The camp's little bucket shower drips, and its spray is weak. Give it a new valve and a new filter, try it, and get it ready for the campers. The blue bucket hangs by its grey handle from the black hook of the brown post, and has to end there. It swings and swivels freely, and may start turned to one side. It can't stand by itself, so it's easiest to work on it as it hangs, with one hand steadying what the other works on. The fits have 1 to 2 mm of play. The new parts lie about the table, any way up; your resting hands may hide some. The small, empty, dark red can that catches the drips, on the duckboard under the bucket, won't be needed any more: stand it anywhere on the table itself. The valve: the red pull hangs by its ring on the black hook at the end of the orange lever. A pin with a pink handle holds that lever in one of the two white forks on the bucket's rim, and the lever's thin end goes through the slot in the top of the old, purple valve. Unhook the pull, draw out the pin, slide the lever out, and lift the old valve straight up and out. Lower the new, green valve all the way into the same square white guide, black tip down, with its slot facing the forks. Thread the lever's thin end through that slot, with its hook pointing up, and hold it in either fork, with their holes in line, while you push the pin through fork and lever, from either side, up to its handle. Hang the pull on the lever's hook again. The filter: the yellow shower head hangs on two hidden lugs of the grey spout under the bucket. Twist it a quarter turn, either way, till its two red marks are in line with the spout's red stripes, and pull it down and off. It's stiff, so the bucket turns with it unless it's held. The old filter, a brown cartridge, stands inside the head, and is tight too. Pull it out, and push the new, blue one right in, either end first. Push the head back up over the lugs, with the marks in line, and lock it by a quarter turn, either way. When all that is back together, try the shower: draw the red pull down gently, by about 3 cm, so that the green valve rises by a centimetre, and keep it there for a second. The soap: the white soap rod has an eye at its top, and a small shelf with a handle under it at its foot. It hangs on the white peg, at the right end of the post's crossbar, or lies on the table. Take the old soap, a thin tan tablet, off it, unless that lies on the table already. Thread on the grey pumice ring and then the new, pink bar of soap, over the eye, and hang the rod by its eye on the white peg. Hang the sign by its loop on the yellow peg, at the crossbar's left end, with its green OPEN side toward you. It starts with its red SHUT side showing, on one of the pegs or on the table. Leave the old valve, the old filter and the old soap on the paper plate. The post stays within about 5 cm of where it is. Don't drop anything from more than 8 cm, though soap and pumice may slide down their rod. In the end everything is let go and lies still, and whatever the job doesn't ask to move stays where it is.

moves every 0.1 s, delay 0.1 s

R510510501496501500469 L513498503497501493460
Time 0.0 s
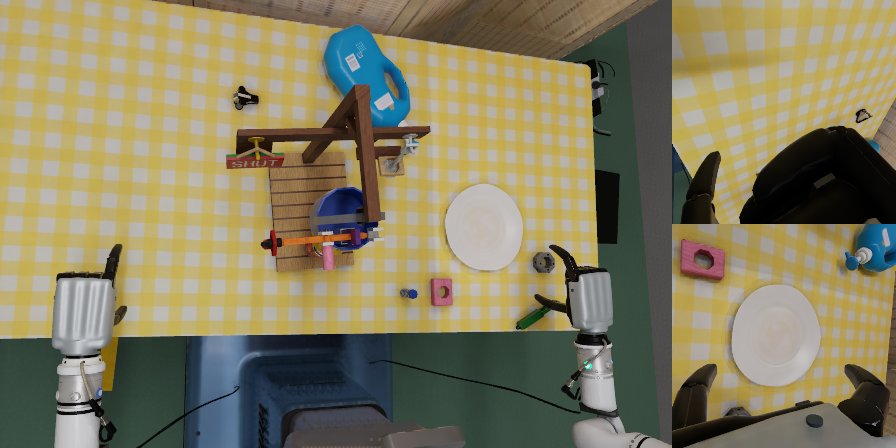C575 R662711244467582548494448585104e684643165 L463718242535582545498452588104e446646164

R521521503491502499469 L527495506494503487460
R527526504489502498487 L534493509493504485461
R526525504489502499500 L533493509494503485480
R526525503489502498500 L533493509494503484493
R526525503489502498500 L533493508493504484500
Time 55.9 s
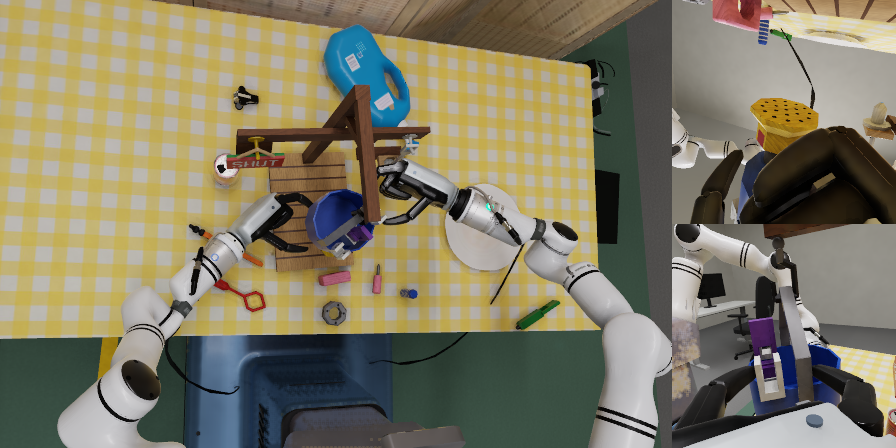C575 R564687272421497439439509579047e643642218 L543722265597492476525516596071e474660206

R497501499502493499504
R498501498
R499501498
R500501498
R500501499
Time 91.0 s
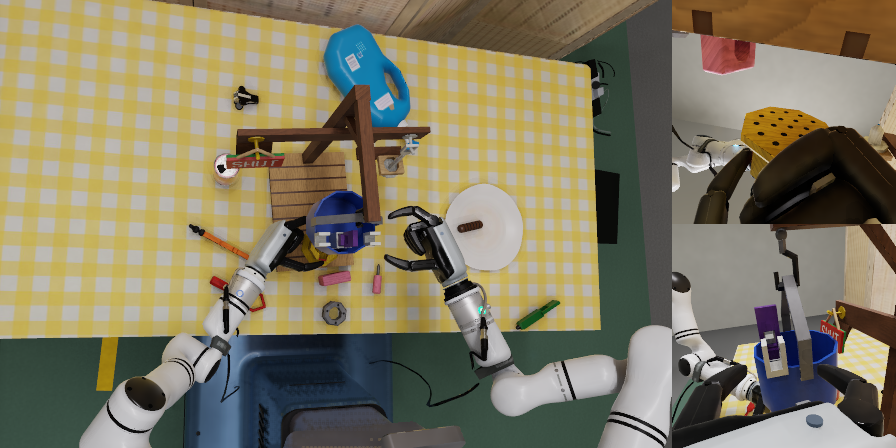C575 R570689260401501515515511598060e656646211 L551733258599489495506514599058e475674198

R493495504 L500500503
R494497503
R493497503
R493497503
R493496503
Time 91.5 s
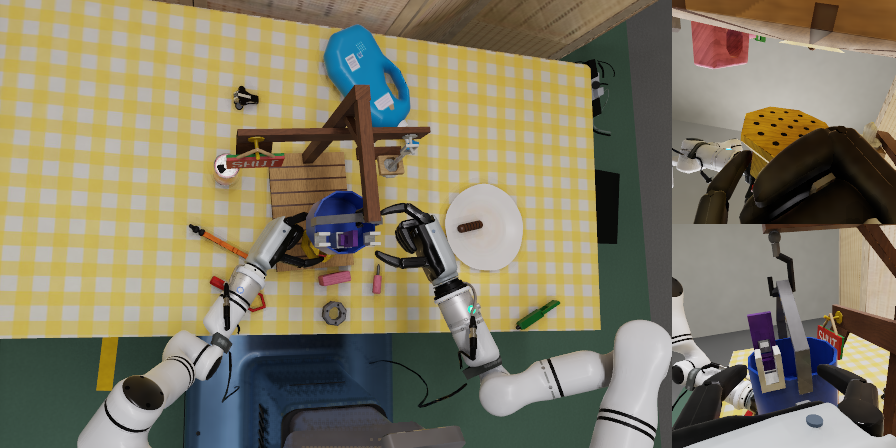C575 R567689260401500516516512598060e652648213 L551732259599490495506515599058e474673198

R495497502
R498497502
R500497502
R500497502
R500497502
R500497501
R500497501
R500497501
R500497501
R500497501
R500498501
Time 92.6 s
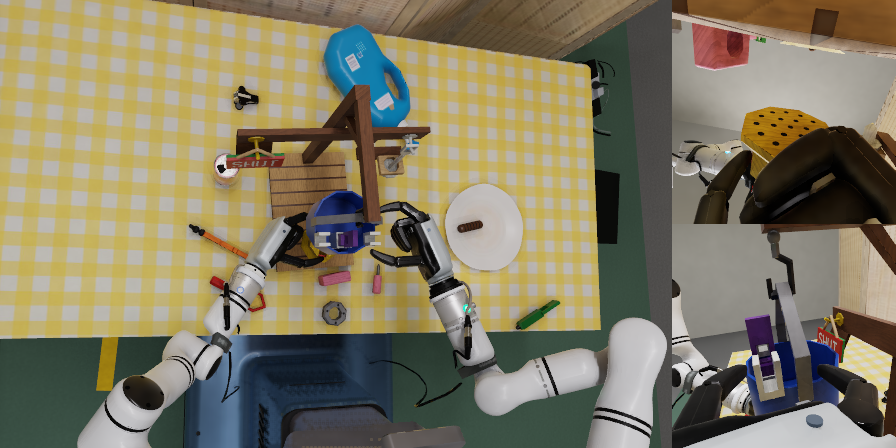C575 R565688261401499516516511598060e650649214 L551732259599490495506515599058e474673198

hold
hold
R501499500500500501472
R501499500500500501472
R501500500500500500487
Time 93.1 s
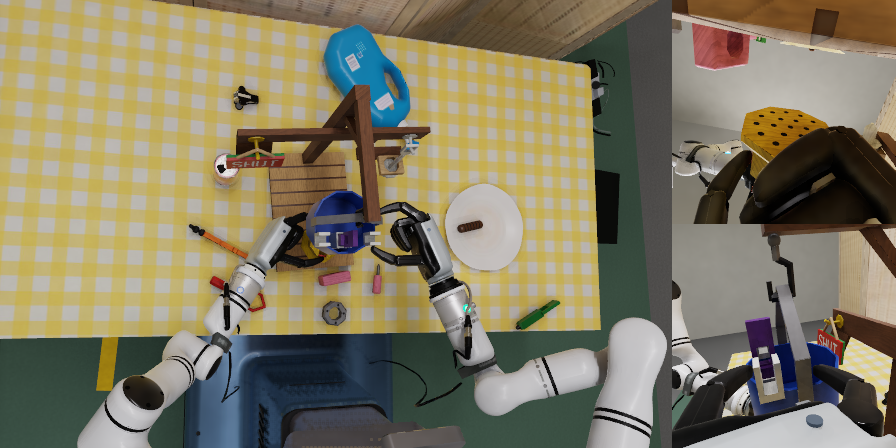C575 R565688261401499516516511598050e650649214 L551732259599490495506515599058e474673198

R501500501500500500492
R501500501500500500492
R501500501500501500492
hold
hold
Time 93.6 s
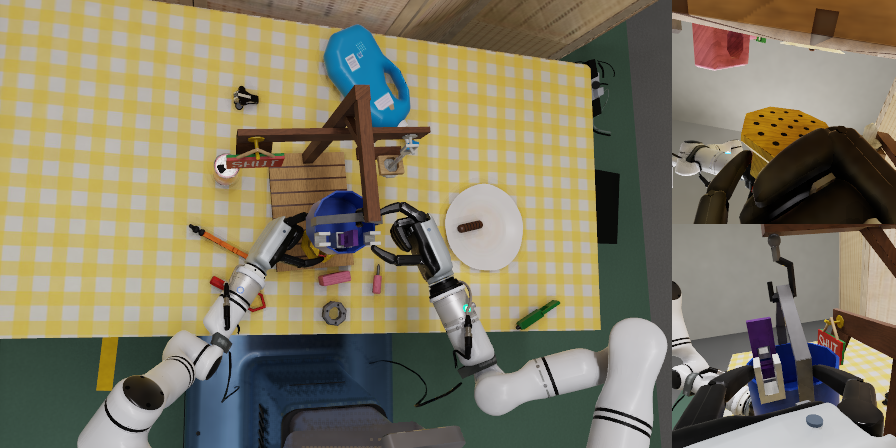C575 R565688261401499516516511598048e651649214 L551732259599490495506515599058e474673198

hold
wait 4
L500492499499493499490
L500484499498487499490
L499478500497484497490
L498478501499485497490
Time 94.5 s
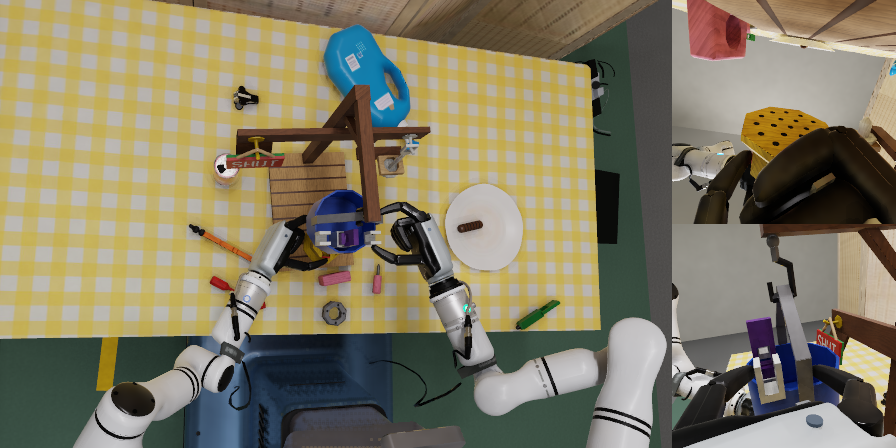C575 R565688261401499517517511598048e650649214 L552729258599491506495515599058e472673196

L498482501499491497490
L499486501499496498490
L498488501
L498488501
L499492501
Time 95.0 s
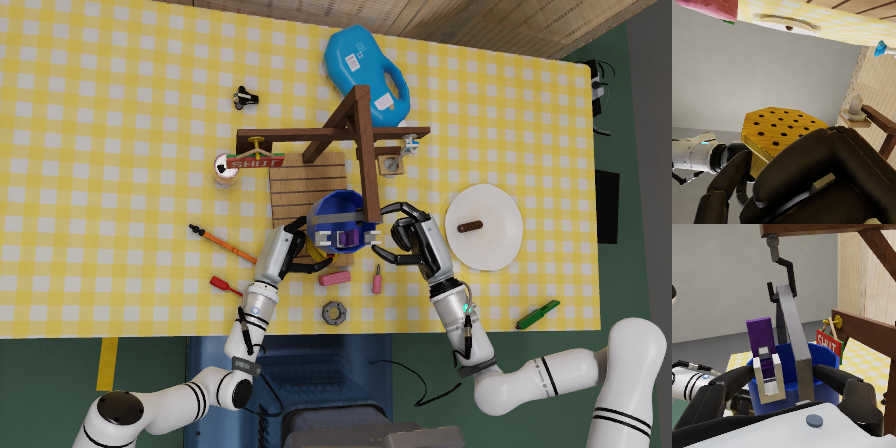C575 R565688261401499517517511598048e650649214 L551722257598489517485517597058e469673194

L500495502
R500500499500499500494 L500496502
R500500499500499500494 L500496502
R500500499500500500494 L500496502
R500500500500500500504 L500496502
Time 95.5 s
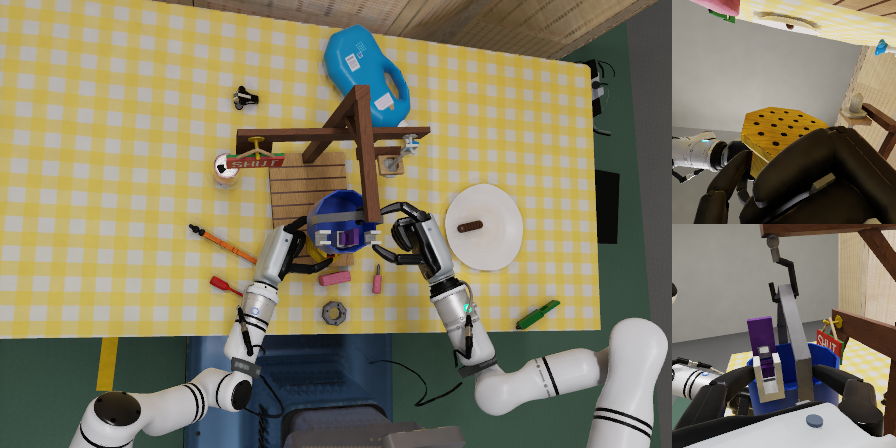C575 R565688261401499517516511598046e651649214 L551721257598489517485517597058e469672194

L500496502
L500497502
hold
hold
hold
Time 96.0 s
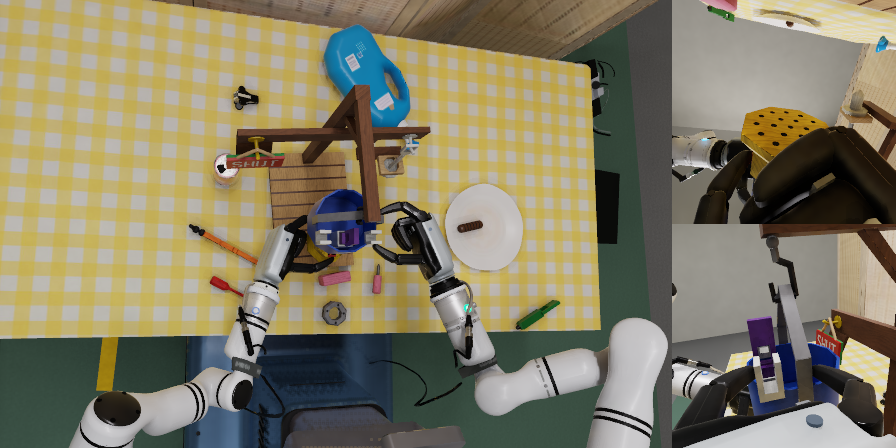C575 R565688261401499517516511598046e651649214 L552721258598489517485517597058e469671195

hold
Le506493512
Le514487523
Le519485527
Le522486526
Le524487524
Le527488522
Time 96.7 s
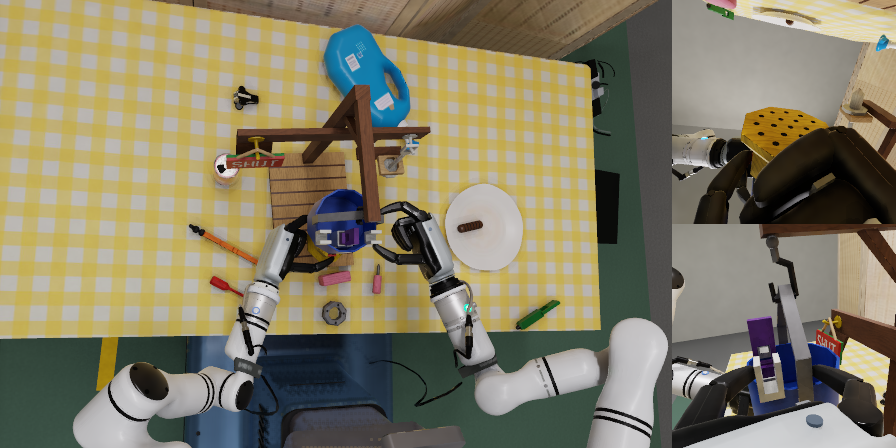C575 R565688261401499517516511598046e651649214 L552720258598488517485517597058e478665206

Le529490520
Le531491517
hold
hold
hold
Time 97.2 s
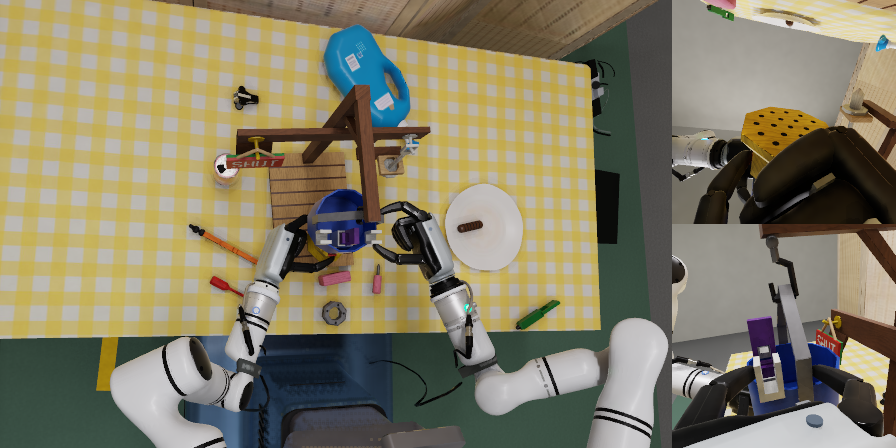C575 R565688261401499517517511598046e651648214 L552720258598489517485517597058e488661213

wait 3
R500500502500493500500 L501501500500506500490
R501500506500485500500 L503501501500513500490
R502500507500482499500 L504501502501516502490
R501501507501482498500 L504501501501515502490
R500501507501482498500 L503502502500515502490
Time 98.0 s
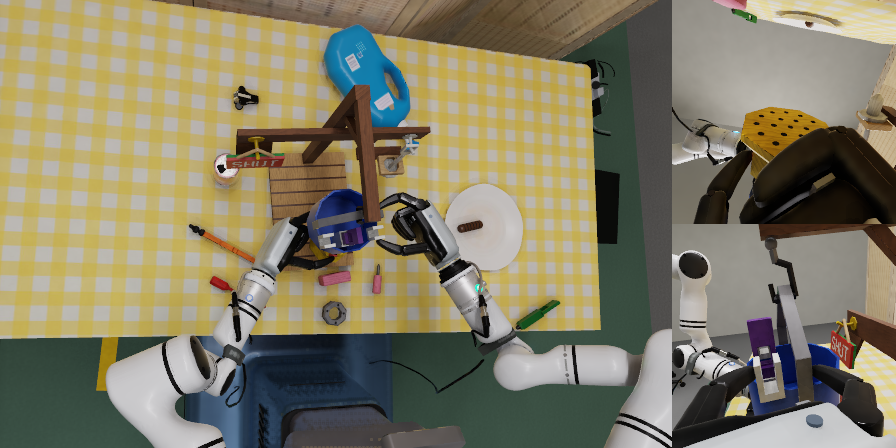C575 R566688264400497498498512599046e658640211 L553720258599487500502517599057e488658214

R500501507501482498500 L503502502500515502490
R500500507502482498500 L503502503501515503490
R500500508502482498500 L503502504501515502490
R499501508503481497500 L503503505501515502490
R497502507505480497500 L502504504501514503490
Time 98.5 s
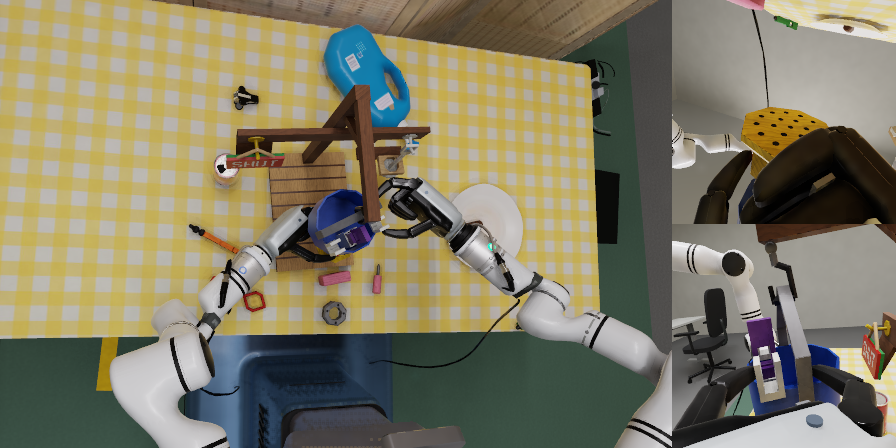C575 R566687268406495465465515592046e659638209 L556719259595487471531517594057e490656216

R496501505505481497500 L502504503501514503490
R497500504504482498500 L503504503501514502490
R498500502504488499500 L502504501501509502490
R498500502503488499500 L501504501501509501490
R497500504501485499500 L501503501500511500490
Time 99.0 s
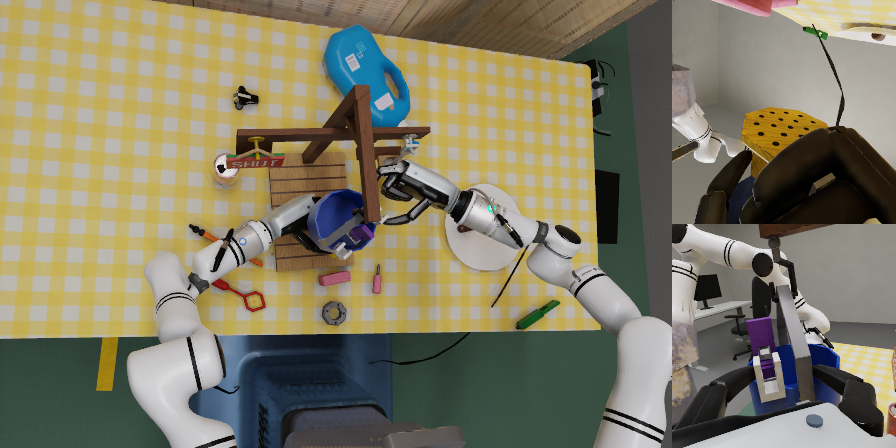C575 R564688271418496443443513581046e646641217 L557719261587488452549518585057e493662214

R497500502503488499500 L501504501502509502490
R499501497503494499500 L501505498502504502490
R500500498502498500500 L500504498
L499503499
L499503499
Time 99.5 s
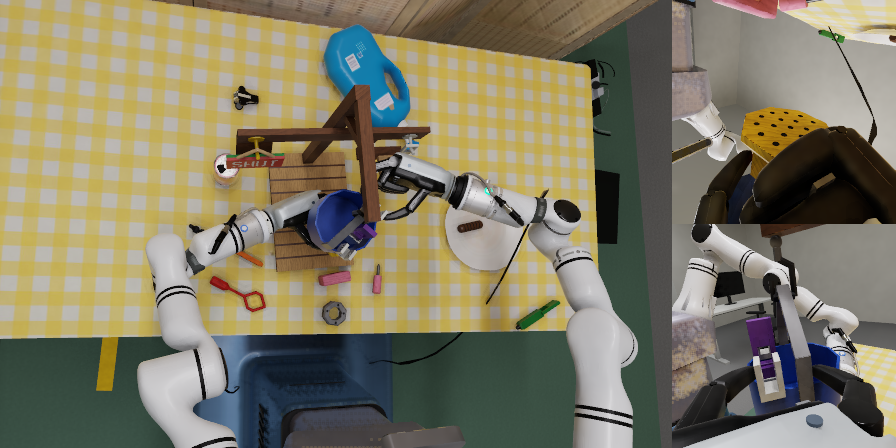C575 R564688272424498435435512575046e638649219 L557720262583490445556517581057e494672210

L499503499
L499503499
L499503500
L499503500
L499503500
